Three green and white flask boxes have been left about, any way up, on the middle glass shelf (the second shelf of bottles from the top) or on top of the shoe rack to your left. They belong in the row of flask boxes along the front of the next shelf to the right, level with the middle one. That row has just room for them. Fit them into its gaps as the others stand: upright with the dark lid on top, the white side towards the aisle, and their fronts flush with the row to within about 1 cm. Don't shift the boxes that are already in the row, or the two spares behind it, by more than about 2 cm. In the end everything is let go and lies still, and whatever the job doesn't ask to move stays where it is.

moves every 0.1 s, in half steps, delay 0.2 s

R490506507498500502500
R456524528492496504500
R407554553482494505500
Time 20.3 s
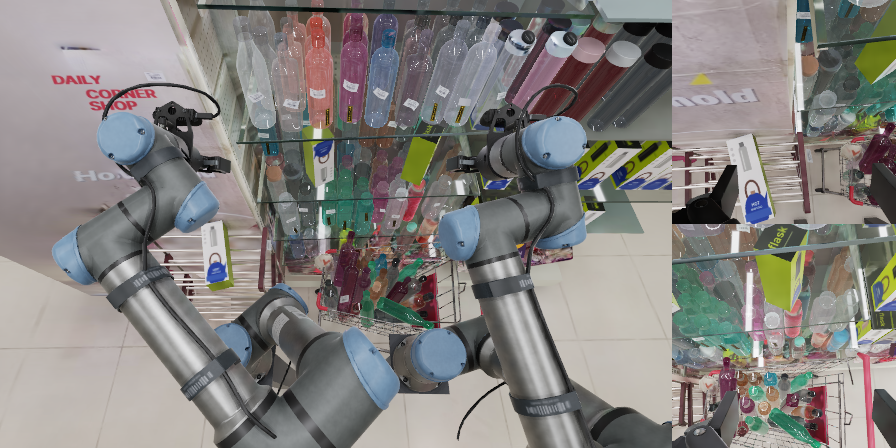C563 R580667371501587549600501496087 L425670374501588548600501495088

R356582572472490507500
R312612574462490506500
R274638562456490504500
R246662537452490497500
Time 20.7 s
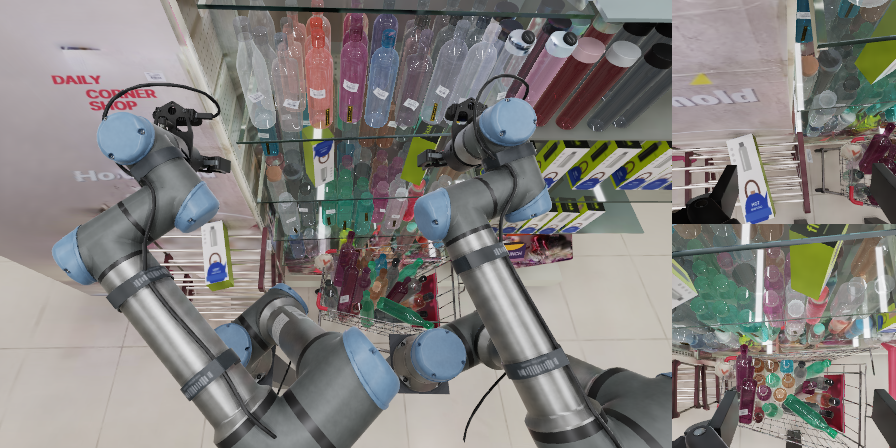C563 R562678380497593537600504500087 L425670374501588548600501495088

R234680502450492491500
R328618489468494492500
R336622465471496486500
R327640441471496482500
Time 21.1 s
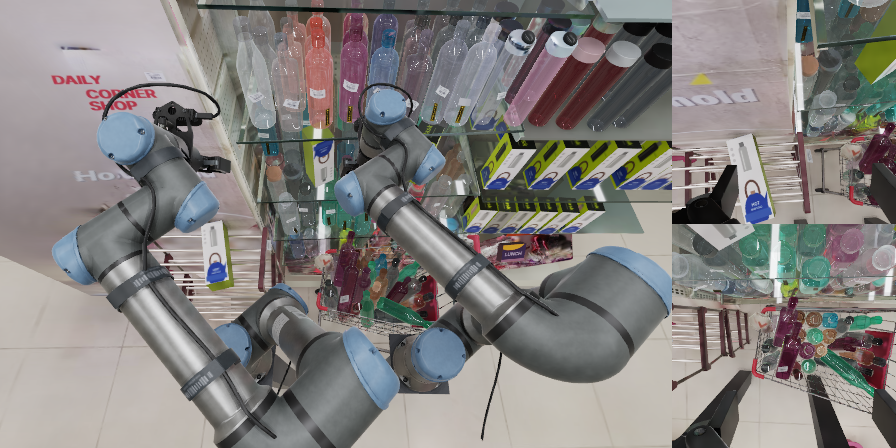C563 R518707386498600508600502505087 L425670374501588548600501495088

R347626446473496483500
R371618433477496483500
R380620420479496479500
R358652390477496473500
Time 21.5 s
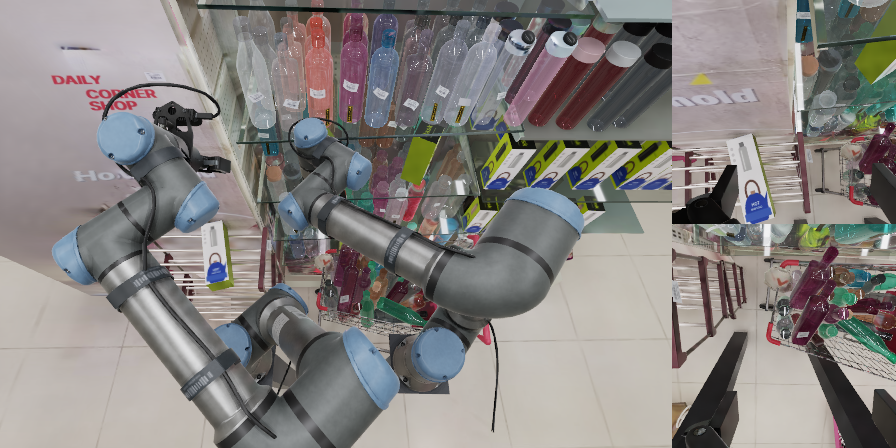C563 R491729377507599492600493507087 L425670374501588548600501495088

R403614411485498479500
R441572441491500485500
R475530475496500494500
R492506494
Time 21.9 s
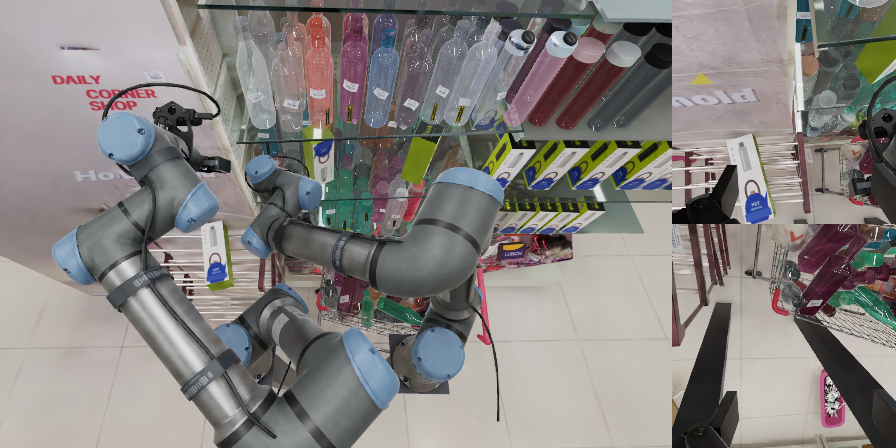C563 R471752361521596480597480511087 L425670374501588548600501495088

hold
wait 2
R478504507502498502500
R421518522504496508500
R342540540507492514500
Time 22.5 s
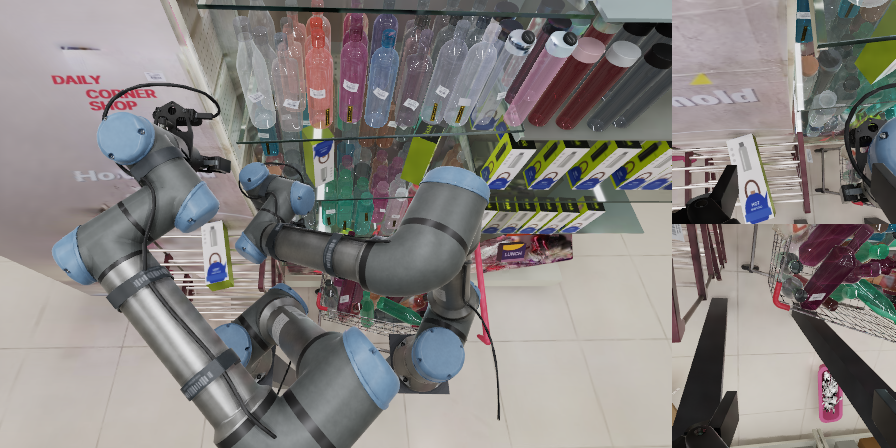C563 R469754359523595479597479511087 L425670374501588548600501495088

R277566546509488519500
R241588542511486521500
R238602530511486523500
R263606515509486522500
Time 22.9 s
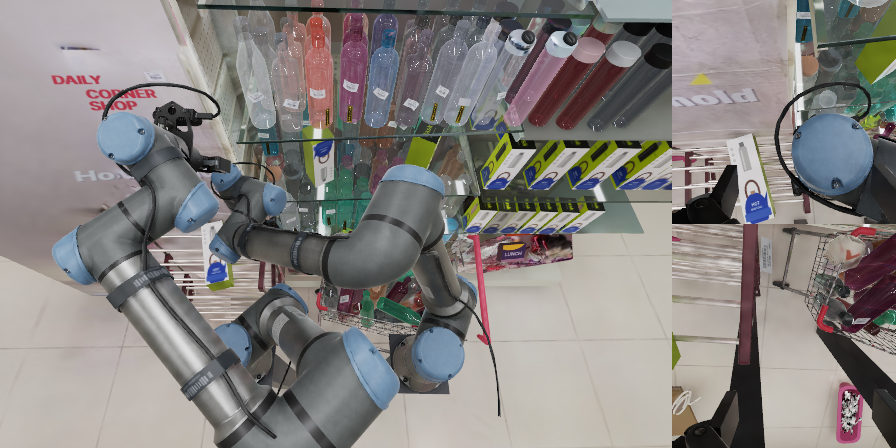C563 R439762365515598485598487516087 L425670374501588548600501495088

R312594502507488518500
R378566496503492512500
R446532495
R488510497
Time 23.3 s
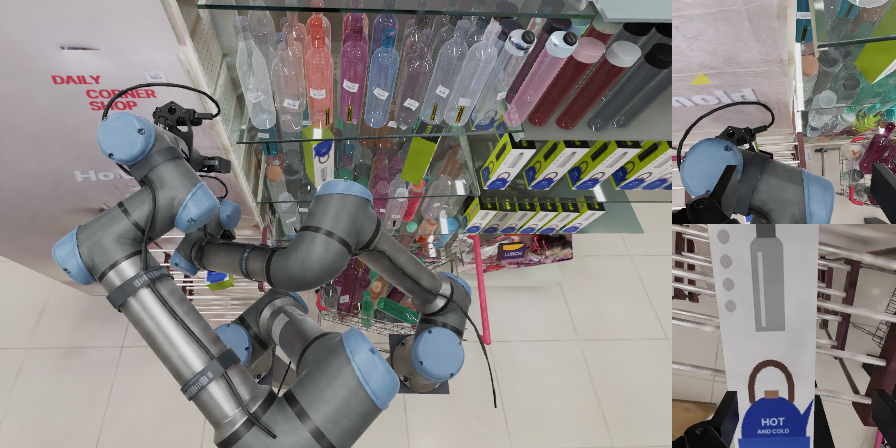C563 R402778368504599491597498523087 L425670374501588548600501495088

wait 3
R500508502
R500516502
R502522504
R502522504
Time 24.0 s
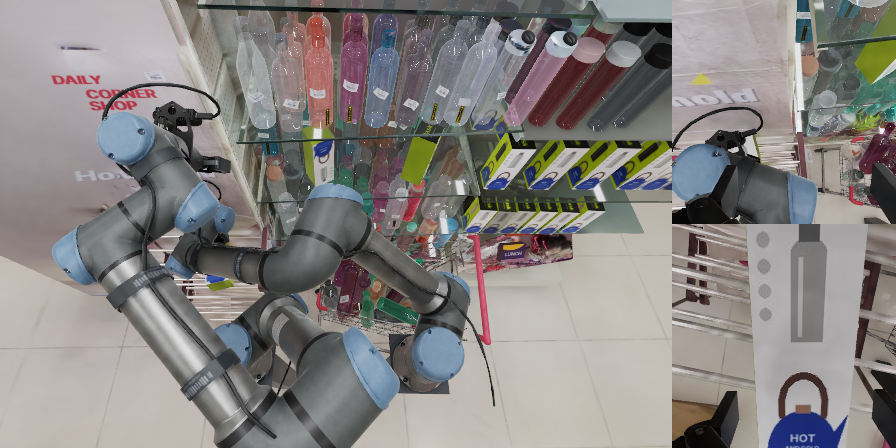C563 R395782368502600491597500524087 L425670374501588548600501495088

R504526502
R504528500
R504530498
R502528498
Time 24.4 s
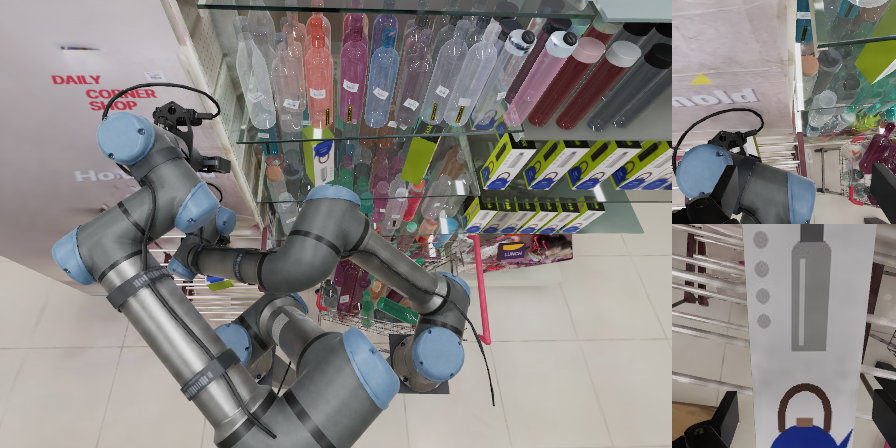C563 R395786368502600491597500524087 L425670374501588548600501495088

R502530498
R502528498
R502530498
R502528498
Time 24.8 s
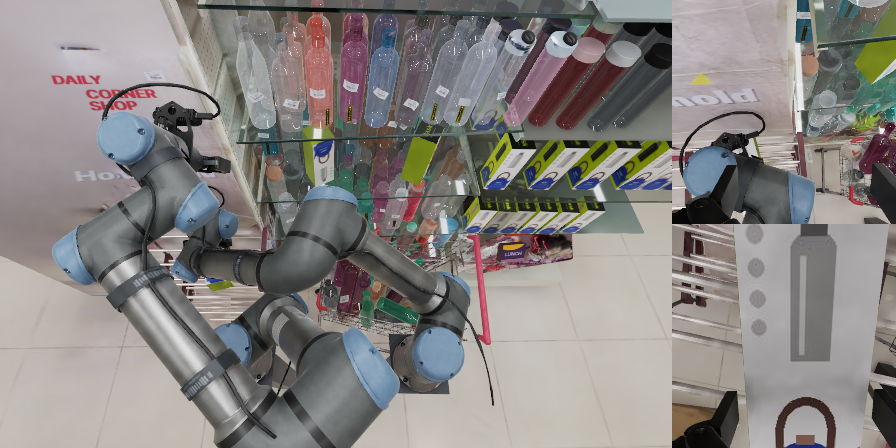C563 R395791368502600491597500524087 L425670374501588548600501495088

R502520498
R502514498
R500510498
R500510498
